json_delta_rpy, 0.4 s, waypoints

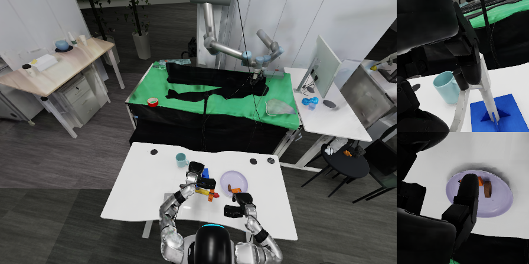R 250 -164 153, -7 17 -98, 95 31 -2, 47, tips -11 55 133, -10 112 130, -48 45 62. L 385 56 223, 9 3 -100, -89 45 -6, 53, tips 4 -56 133, 3 -117 133, -40 -46 63. Camera -86 56 1163, 66 2 -75, 5 -100 2

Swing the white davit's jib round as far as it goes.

{"right": {"position": {"x": 0.1, "y": 0.1, "z": 0.2}, "rotation": {"roll": 0.0, "pitch": -0.1, "yaw": 0.0}, "grip": 0.51, "thumb": {"thumb_x": 0.1, "thumb_y": 0.9, "thumb_z": 0.0}, "index": {"index_x": 0.1, "index_y": -0.4, "index_z": -0.1}}, "left": {"position": {"x": 5.4, "y": 28.8, "z": -1.8}, "rotation": {"roll": 0.1, "pitch": 0.5, "yaw": 1.3}, "grip": 0.50, "thumb": {"thumb_x": 0.0, "thumb_y": 0.2, "thumb_z": 0.0}, "index": {"index_x": 0.1, "index_y": 0.4, "index_z": 0.0}}}
